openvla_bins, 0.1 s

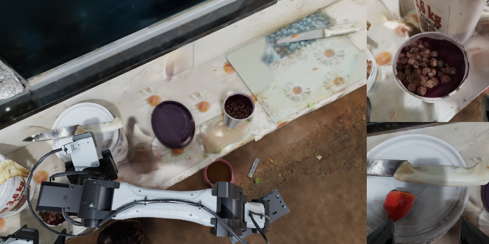R -229 79 732, -25 -48 84, 95 -28 12, 58. L -356 281 738, 6 -58 81, 100 10 0, 98. Camera 957, 0 -31 -95

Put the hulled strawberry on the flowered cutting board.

122 129 128 130 127 129 148 128 128 128 128 128 127 255
